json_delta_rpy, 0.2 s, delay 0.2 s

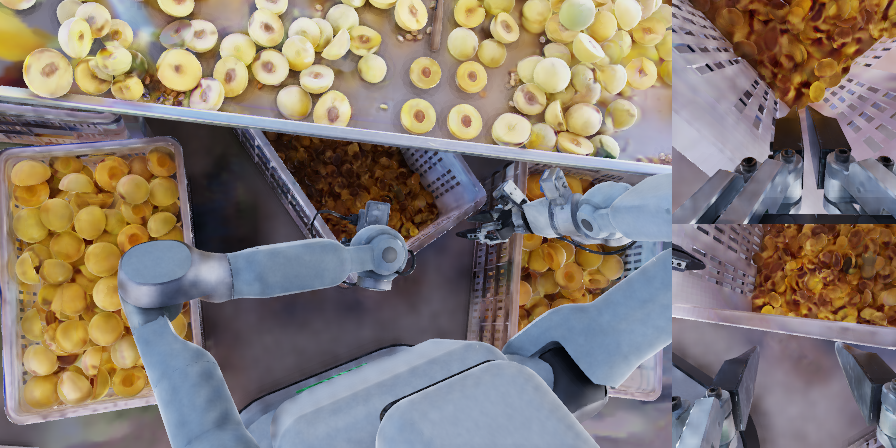R 227 -363 318, 22 50 -84, 39 -83 -39, 52. L 270 -148 232, 11 -11 -99, -47 -88 5, 6. Camera 210 131 1455, 10 -20 -97, -36 -92 16

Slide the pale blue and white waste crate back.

{"left": {"position": {"x": -2.0, "y": 0.0, "z": -0.5}, "rotation": {"roll": 0.3, "pitch": 0.8, "yaw": 1.4}, "grip": 0.05}}
